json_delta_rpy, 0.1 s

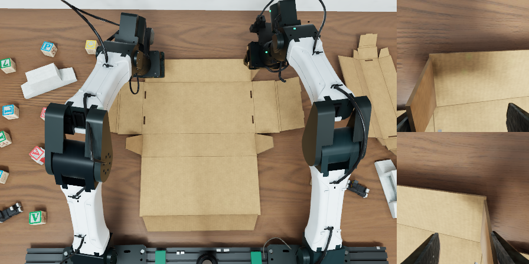R 532 -135 78, 30 29 -91, 16 -95 -25, 40. L 510 155 73, 40 -18 -90, -5 -98 18, 66. Camera 40 41 903, 32 -2 -95, 0 -100 2

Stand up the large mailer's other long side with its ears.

{"right": {"position": {"x": 0.5, "y": 1.7, "z": -1.0}, "rotation": {"roll": -2.6, "pitch": 1.1, "yaw": -0.8}}, "left": {"position": {"x": -2.6, "y": -0.5, "z": 2.9}, "rotation": {"roll": -0.8, "pitch": 0.4, "yaw": -0.9}}}
